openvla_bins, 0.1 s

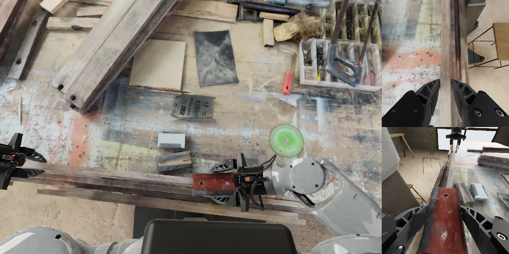R 67 161 722, -80 19 56, -3 -96 28, 63. L -444 116 759, 37 30 88, -10 95 -28, 21. Camera 824, 0 -29 -96

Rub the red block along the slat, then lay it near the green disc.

133 128 128 128 128 128 149 128 128 128 128 128 128 17
